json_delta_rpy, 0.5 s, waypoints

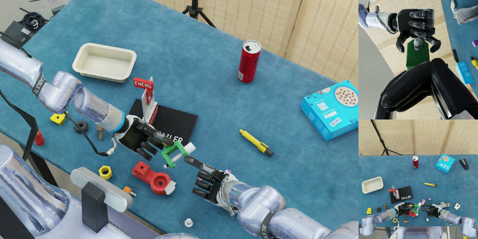R 314 -45 179, 35 92 16, 41 1 -91, 52, tips -27 87 123, -43 127 141, -31 76 72, -48 78 65, -63 79 55. L 327 15 184, 34 -93 14, 41 1 -91, 30, tips 10 93 116, 31 117 139, 28 79 84, 44 75 72, 59 76 62. Camera -125 -304 1135, 46 31 -83, 55 -83 0

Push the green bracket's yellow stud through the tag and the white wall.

{"right": {"position": {"x": 12.2, "y": 23.7, "z": 1.9}, "rotation": {"roll": -0.4, "pitch": 0.4, "yaw": -0.5}, "grip": 0.46, "index": {"index_x": 0.0, "index_y": 0.8, "index_z": 0.1}}, "left": {"position": {"x": 0.2, "y": -0.1, "z": 0.2}, "rotation": {"roll": -0.1, "pitch": 0.0, "yaw": 0.0}, "grip": 0.00, "thumb": {"thumb_x": 0.1, "thumb_y": -0.1, "thumb_z": 0.2}}}
